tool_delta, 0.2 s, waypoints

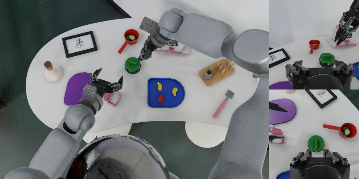R 23 1023 586, -36 93 12, 34 0 94, 31. L -94 1030 514, 32 45 84, 93 0 -35, 95. Camera 1143, 0 92 39, 100 0 0

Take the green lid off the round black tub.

R500500500500500500501 L494512525501498500501
